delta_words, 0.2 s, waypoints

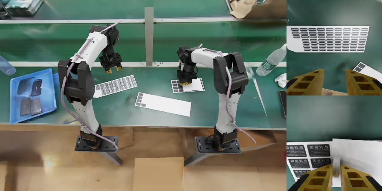R 225 828 541, 1 100 -2, 100 -1 4, 8. L -171 691 542, 1 100 3, 95 -2 33, 29. Camera 847, -2 87 49, 100 2 0

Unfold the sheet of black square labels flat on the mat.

R right 1 up 14 away 2 tipaway 0 close 8 L tipaway 0 open 1
